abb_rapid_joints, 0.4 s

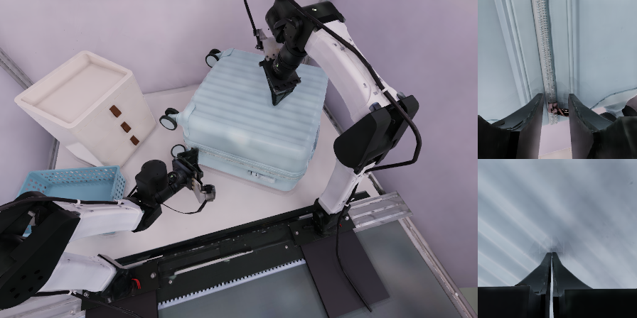R joints 11 99 113 -82 -2 0, 334 -234 264, 37 10 -93, 20 -98 -3, 0. L joints -43 88 22 51 12 92, 295 28 127, 55 -80 -25, -15 20 -97, 21. Camera -116 3 720, 51 -15 -85, -27 -96 0
T_ROB_R: MoveAbsJ [10.8,99.3,113.4,-82.4,-1.7,0.2], vmax, fine, tool0;
T_ROB_R: g_MoveTo 0.0;
T_ROB_L: MoveAbsJ [-42.8,88.4,22.2,50.8,11.7,91.9], vmax, fine, tool0;
T_ROB_L: g_MoveTo 21.5;

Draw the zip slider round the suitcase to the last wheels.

T_ROB_R: MoveAbsJ [10.8,101.6,111.2,-86.2,-1.1,0.2], vmax, fine, tool0;
T_ROB_L: MoveAbsJ [-42.0,89.3,22.3,51.9,10.0,92.1], vmax, fine, tool0;
T_ROB_L: g_MoveTo 21.1;
